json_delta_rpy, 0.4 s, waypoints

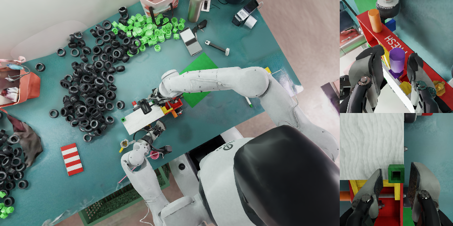R 429 152 137, -1 47 -88, 100 2 0, 33. L 308 182 106, 31 -73 -61, -1 64 -77, 28. Camera 296 130 1265, 4 -2 -100, -48 -88 0

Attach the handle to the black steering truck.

{"right": {"position": {"x": 7.3, "y": -49.5, "z": 30.0}, "rotation": {"roll": 0.1, "pitch": 0.0, "yaw": -0.8}, "grip": 0.31}, "left": {"position": {"x": -10.1, "y": 33.9, "z": 40.0}, "rotation": {"roll": 4.8, "pitch": -5.2, "yaw": -1.6}, "grip": 0.42}}
